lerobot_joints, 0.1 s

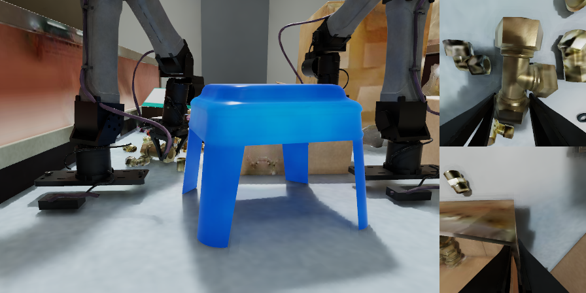R joints 12 93 63 -61 0 11, 266 -253 93, -2 0 -100, 1 -100 0, 7. L joints -34 97 49 -45 -10 -94, 225 192 26, 7 17 -98, 86 -51 -3, 48. Camera -577 104 215, 98 -6 -21, -6 -100 0
{"right_j1.pos": 11.9, "right_j2.pos": 93.1, "right_j3.pos": 63.2, "right_j4.pos": -61.1, "right_j5.pos": -0.4, "right_j6.pos": 11.2, "right_grip.pos": 8, "left_j1.pos": -34.2, "left_j2.pos": 96.7, "left_j3.pos": 49.4, "left_j4.pos": -44.8, "left_j5.pos": -10.2, "left_j6.pos": -93.9, "left_grip.pos": 54}

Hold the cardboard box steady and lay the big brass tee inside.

{"right_j1.pos": 11.7, "right_j2.pos": 93.2, "right_j3.pos": 63.6, "right_j4.pos": -61.4, "right_j5.pos": 0.1, "right_j6.pos": 12.1, "right_grip.pos": 1, "left_j1.pos": -34.3, "left_j2.pos": 89.4, "left_j3.pos": 59.5, "left_j4.pos": -61.1, "left_j5.pos": -10.9, "left_j6.pos": -94.3, "left_grip.pos": 7}
